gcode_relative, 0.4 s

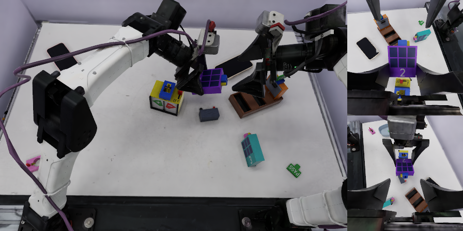R 350 -176 244, 24 87 -44, 97 -26 2, 94. L 368 -95 174, -22 -85 -47, -97 21 8, 72. Camera -2 8 698, 44 -3 -90, 0 -100 3

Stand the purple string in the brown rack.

T1 G91 G1 X-0.1 Y-0.7 Z-1.0 A-0.3 B0.2 C-0.2 S95.0
T2 G91 G1 X0.9 Y-0.4 Z-0.5 A0.0 B0.1 C0.3 S30.6
